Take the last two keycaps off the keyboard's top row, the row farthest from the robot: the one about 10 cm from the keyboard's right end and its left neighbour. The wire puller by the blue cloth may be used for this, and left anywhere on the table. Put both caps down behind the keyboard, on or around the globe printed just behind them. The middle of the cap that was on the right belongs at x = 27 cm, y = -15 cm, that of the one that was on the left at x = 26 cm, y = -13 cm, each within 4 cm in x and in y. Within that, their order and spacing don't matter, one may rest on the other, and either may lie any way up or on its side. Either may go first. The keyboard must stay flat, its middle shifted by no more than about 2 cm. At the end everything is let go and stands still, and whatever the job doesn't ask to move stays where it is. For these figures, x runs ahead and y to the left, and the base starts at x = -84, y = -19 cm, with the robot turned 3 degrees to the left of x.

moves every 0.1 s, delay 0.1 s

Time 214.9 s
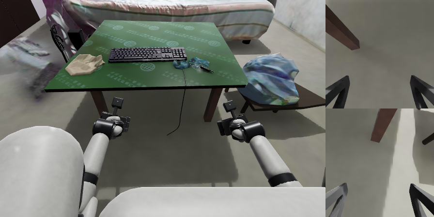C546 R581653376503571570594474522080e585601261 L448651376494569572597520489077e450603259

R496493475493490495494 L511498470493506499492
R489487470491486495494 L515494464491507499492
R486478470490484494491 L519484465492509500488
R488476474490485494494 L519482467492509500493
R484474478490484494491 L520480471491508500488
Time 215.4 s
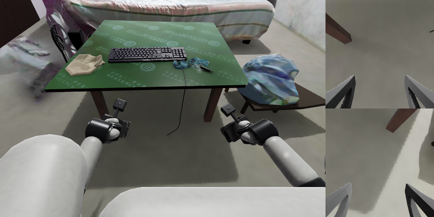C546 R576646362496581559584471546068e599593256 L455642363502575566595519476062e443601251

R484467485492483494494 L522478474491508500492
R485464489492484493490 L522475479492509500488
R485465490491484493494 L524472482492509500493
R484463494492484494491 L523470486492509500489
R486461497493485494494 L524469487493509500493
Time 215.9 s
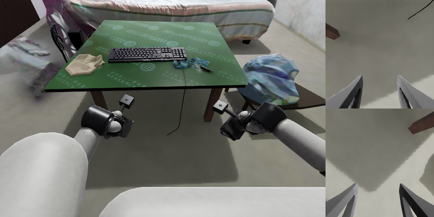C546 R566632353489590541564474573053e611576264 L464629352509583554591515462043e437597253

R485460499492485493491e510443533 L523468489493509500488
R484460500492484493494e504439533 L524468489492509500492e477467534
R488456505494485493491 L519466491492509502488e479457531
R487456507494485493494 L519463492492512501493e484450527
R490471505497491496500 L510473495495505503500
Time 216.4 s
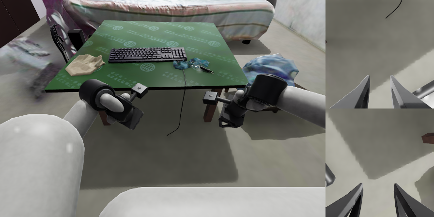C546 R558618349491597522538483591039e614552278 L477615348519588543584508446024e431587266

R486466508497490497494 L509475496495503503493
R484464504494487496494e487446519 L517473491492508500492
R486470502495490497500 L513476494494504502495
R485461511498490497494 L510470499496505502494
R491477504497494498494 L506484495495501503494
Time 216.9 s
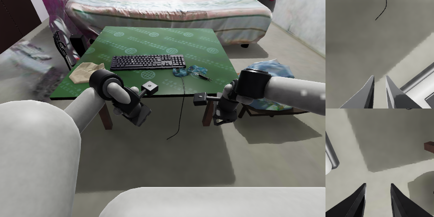C546 R552617350494599512520489597030e608543286 L484615348521591535578506437013e429581273

R485474500494490497500 L513476494494503501500
R483464505494486496494 L516467496494505502492
R478456504492483495494 L521461495492508502492
R484465509497490497500 L512471498495504502500
R493481507500497499500 L503486499
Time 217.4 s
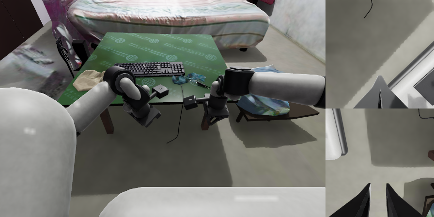C546 R545617350500600500501500600019e602540292 L491616346523594525571501430000e431577280

R499496499 L499498496e498497500
R501502498 L499504494e497504499
Re501505499 L499505494e496505500
Re501505500 L499504495e495506501
L499505496e495507501
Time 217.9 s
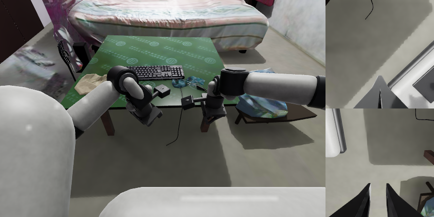C546 R545620351500600500500500600019e601540294 L492617347522594525571501430000e432576281

L499504497e495507501
L499502499e495506502
Le495506502
Le495506502
Le495506502
Le495506502
Le495506502
B505501500
B510502501
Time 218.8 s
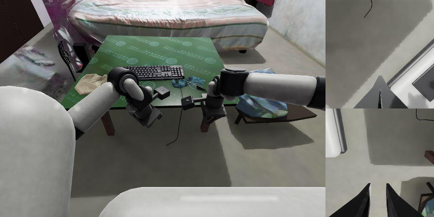C546 R545620351500600500500500600019e601540294 L492619346522595524571501430000e432576281

B514503501
B518504501
B519504501
B519504501
B519504501
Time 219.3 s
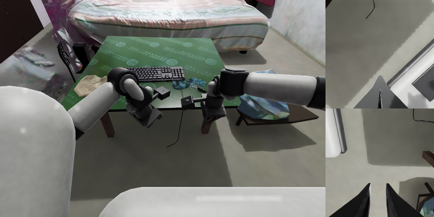C546 R545620351500600500499500600019e601540294 L492619346522595523571501430000e432576281

B519504501
B519504501
B519504501
B519504501
B519504501
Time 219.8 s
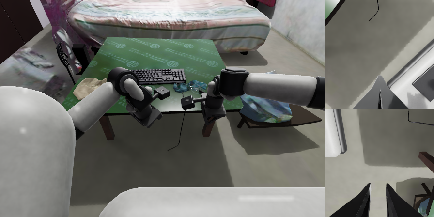C546 R545620351500600500499500600019e601540294 L492619346522595523571501430000e432576281

B519504501
B519505501
B519505501
B519505501
B519504501
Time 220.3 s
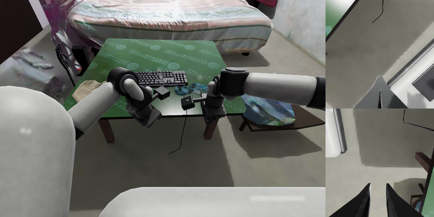C546 R545620351500600500499500600019e601540294 L492619346522595523571501430000e432576281

B519504501
B519504501
B519504501
B519504502
B519504502
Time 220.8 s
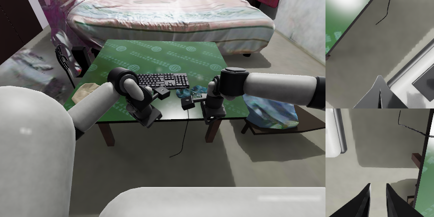C546 R545620351500600500499500600019e601540294 L492619346522595523571501430000e432576281

B518504501
B518505501
B518505501
B519505501
B519504502
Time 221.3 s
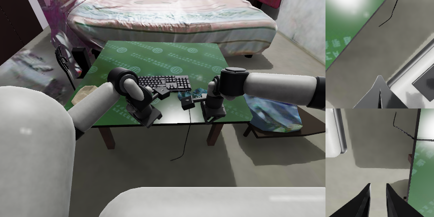C546 R545620351500600500499500600019e601540294 L492619346522595523571501430000e432576281

B519504502
B519504501
B519504501
B519504501
B519504502
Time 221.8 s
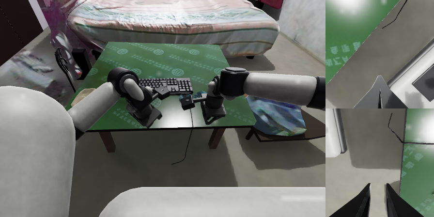C546 R545620351500600500499500600019e601540294 L492619346522595523571501430000e432576281

B519504502
B519504501
B519505501
B519505501
B519505502
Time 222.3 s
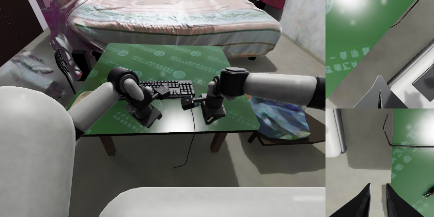C546 R545620351500600500499500600019e601540294 L492619346522595523571501430000e432576281

B519504501
B519504501
B519504502
B519504502
B519504502
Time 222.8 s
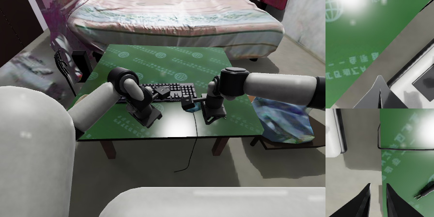C546 R545620351500600500499500600019e601540294 L492619346522595523571501430000e432576281

B519504501
B519504501
B519505501
B519505501
B519505501
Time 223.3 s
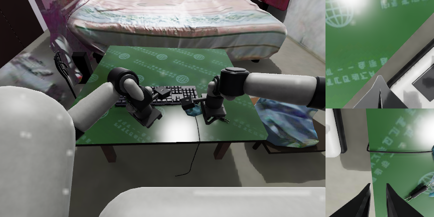C546 R545620351500600500499500600019e601540294 L492619346522595523571501430000e432576281

B519504502
B519504502
B519504502
B519504501
B519504501
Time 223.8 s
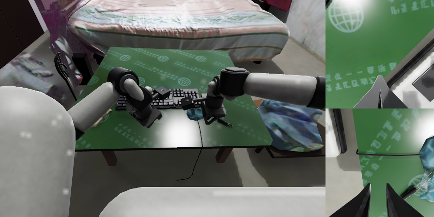C546 R545620351500600500499500600019e601540294 L492619346522595523571501430000e432576281

B519504501
B519504501
B519504501
B519505502
B519505502
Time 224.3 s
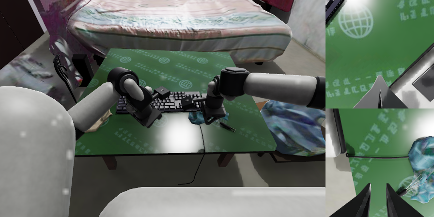C546 R545620351500600500499500600019e601540294 L492619346522595523571501430000e432576281

B519505501
B519504501
B519504501
B519504501
B519504502
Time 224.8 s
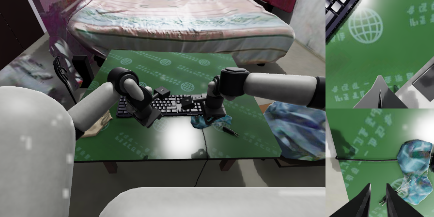C546 R545620351500600500499500600019e601540294 L492619346522595523571501430000e432576281

B519504502
B519504501
B518504501
B518504501
B519505501
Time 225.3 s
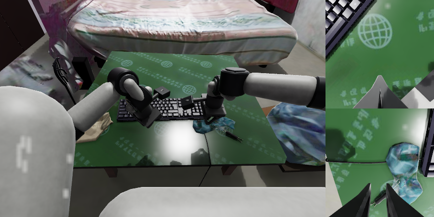C546 R545620351500600500499500600019e601540294 L492619346522595523571501430000e432576281

B519505502
B519505502
B519504501
B519504501
B519504501
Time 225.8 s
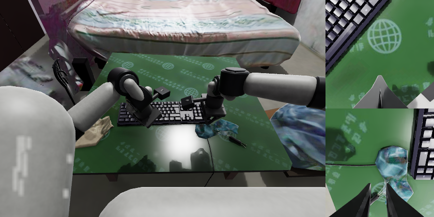C546 R545620351500600500499500600019e601540294 L492619346522595523571501430000e432576281

B519504501
B519504502
B519504502
B519504501
B519504501
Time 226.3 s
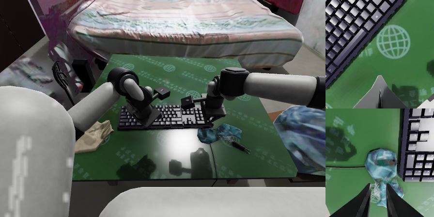C546 R545620351500600500499500600019e601540294 L492619346522595523571501430000e432576281

B519505501
B519505501
B519505502
B519504502
B519504501
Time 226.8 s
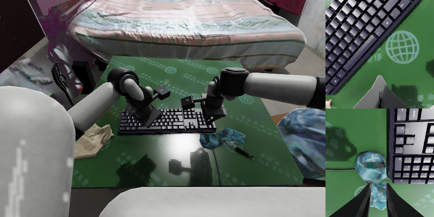C546 R545620351500600500499500600019e601540294 L492619346522595523571501430000e432576281

B519504501
B519504501
B519504501
B519504502
B519504502
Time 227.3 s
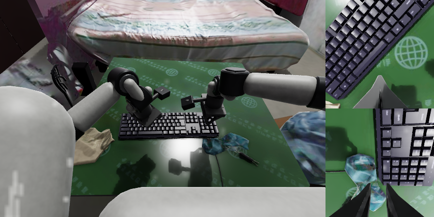C546 R545620351500600500499500600019e601540294 L492619346522595523571501430000e432576281

B519504502
B519505501
B519505501
B519505501
B519504501
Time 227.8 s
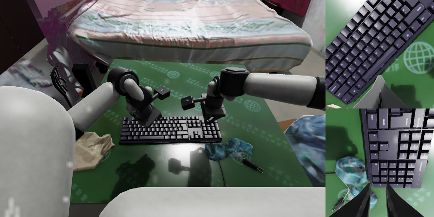C546 R545620351500600500499500600019e601540294 L492619346522595523571501430000e432576281

B519504502
B519504502
B519504501
B519504501
B519504501
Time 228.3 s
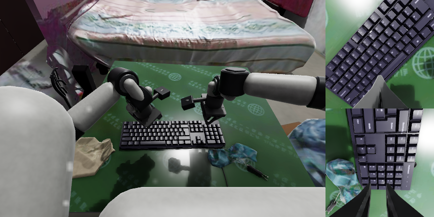C546 R545620351500600500499500600019e601540294 L492619346522595523571501430000e432576281

B519504502
B519504502
B519505501
B519505501
B519505501
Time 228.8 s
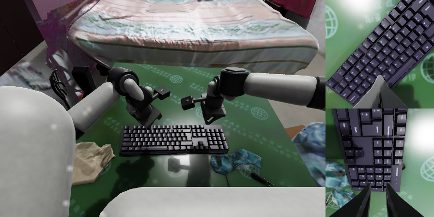C546 R545620351500600500499500600019e601540294 L492619346522595523571501430000e432576281

B519504501
B519504501
B519504502
B519504502
B519504502
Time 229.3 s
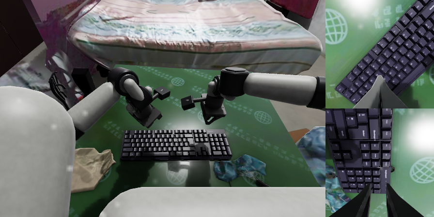C546 R545620351500600500499500600019e601540293 L492619346522595523571501430000e432576281

B514503501
B509502500
hold
hold
hold
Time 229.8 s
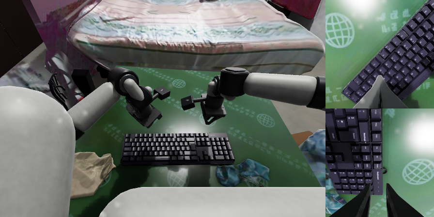C546 R545620351500600500499500600019e601541294 L492619346522595523571501430000e432577281

hold
R502507499 L503512497
R505514499500499499500 L507524495
R506519498 L509532493500499499500
R507520499 L505533494
R505520497 L503532495
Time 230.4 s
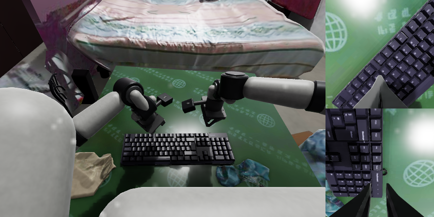C546 R546624351500600500499500600019e601542293 L495627345522594525572502430000e432578280

R505518497 L502528496
R504514498 L501521498
R503514499500499500500 L500513497
R502515500 L499508495e502508493
R502515499 L499506495e502509492
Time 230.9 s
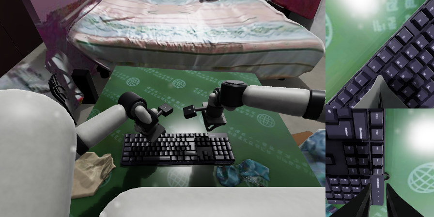C546 R548631350501600500498500600019e601546293 L495637344522594525572502431000e432579278

R500509499 L501505494
R499506499 L499504496
R499506500 L498507494
R499507500 L499507493
R499506499 L499508493
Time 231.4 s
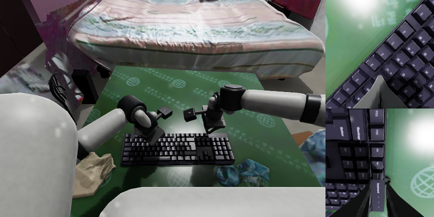C546 R548634350501600500498500600019e601548293 L495639343522594525572502431000e432581276

R499504500 L498508492e501508491
R500504500 L497509492e501509490
R500503500 L499510490
R500503500 L498509493
R500502500 L498509493497499501500
